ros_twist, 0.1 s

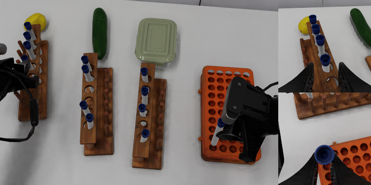R 273 -169 141, 8 49 -87, 98 -21 -2, 11. L 392 278 137, 83 -6 -56, -6 -100 1, 28. Camera 11 -25 739, 49 5 -87, 9 -100 0

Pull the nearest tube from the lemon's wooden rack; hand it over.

right_twist: {linear: {x: 0.004, y: 0.000, z: 0.001}, angular: {x: 0.00, y: 0.00, z: 0.00}}
right_gripper: {position: 0.000}
left_twist: {linear: {x: 0.003, y: -0.002, z: 0.003}, angular: {x: 0.00, y: 0.00, z: 0.00}}
left_gripper: {position: 0.030}
